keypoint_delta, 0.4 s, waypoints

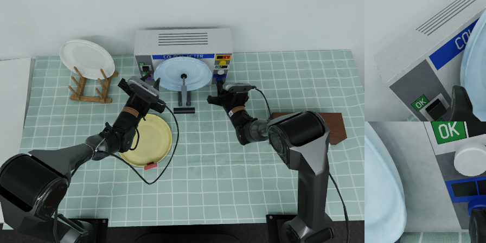R 112 804 468, -29 28 91, 92 33 19, 0. L -104 682 418, 33 20 92, 80 46 -39, 28. Camera 858, -2 92 38, 100 2 0

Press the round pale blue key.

R501502512500499501500499501 L500500500503502499496498502
